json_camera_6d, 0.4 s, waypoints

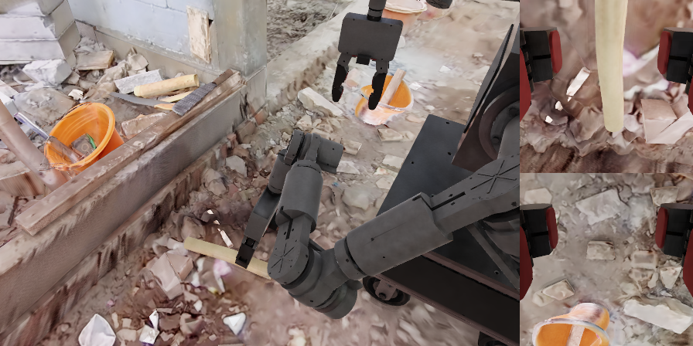R 337 -261 1291, -2 71 70, -93 -27 25, 106. L -25 220 1098, -22 63 75, -45 62 -65, 106. Camera 1058, 2 -71 -70
{"right": {"position": [0.337, -0.261, 1.291], "rotation": [-0.366, 0.649, -0.668, -0.931, -0.271, 0.246], "gripper": 0.106}, "left": {"position": [-0.025, 0.220, 1.098], "rotation": [0.868, 0.475, -0.147, -0.447, 0.616, -0.649], "gripper": 0.106}}

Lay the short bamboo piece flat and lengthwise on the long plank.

{"right": {"position": [0.337, -0.261, 1.292], "rotation": [-0.365, 0.649, -0.668, -0.931, -0.271, 0.246], "gripper": 0.106}, "left": {"position": [-0.048, 0.290, 1.178], "rotation": [0.862, 0.486, -0.146, -0.456, 0.616, -0.643], "gripper": 0.106}}
